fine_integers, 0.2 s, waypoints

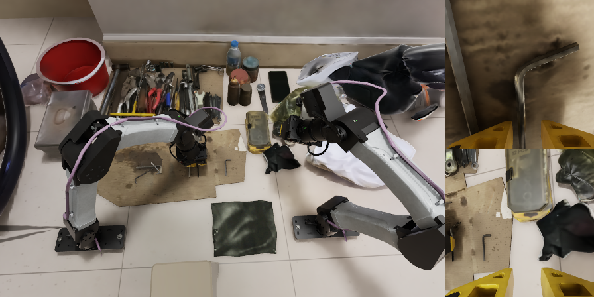R 224 -241 221, 49 26 -83, -5 -94 -33, 18. L 240 36 20, -1 -18 -98, 0 -98 18, 19. Camera -180 -24 863, 49 -3 -87, -5 -100 1
22448,-24078,22142,-27371,1946,-7056,1761,24026,3551,1988,29577,53,-158,1851

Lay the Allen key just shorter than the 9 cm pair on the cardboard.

22448,-24078,22142,-27388,1888,-6962,1776,24147,3602,3930,29633,44,-156,1966
